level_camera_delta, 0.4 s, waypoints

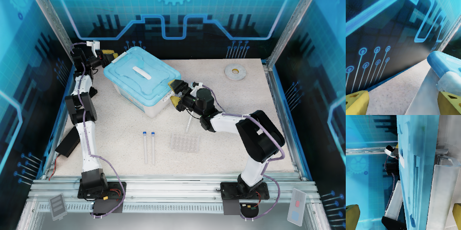R -8 759 562, -76 11 64, 9 99 -7, 89. L -315 800 839, 83 1 55, 50 -43 -75, 65. Camera 953, 0 87 50, 100 0 0

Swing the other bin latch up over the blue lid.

R500477500500500500501 L500497500500499500501
